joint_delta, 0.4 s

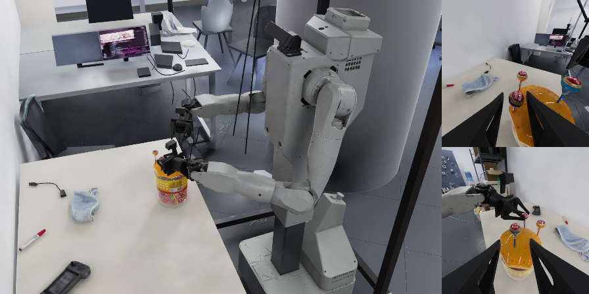R joints 9 -33 -4 115 -25 -21 49, 512 -202 291, 53 82 -21, 84 -54 0, 50. L joints 16 11 -27 -95 9 25 39, 614 -103 265, 43 -88 -21, -90 -44 0, 40. Torso joints -205. Camera 959 1440 1397, -31 -77 -56, -93 37 0

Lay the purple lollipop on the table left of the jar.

R500500500500500500500501 L500499498502500498500491
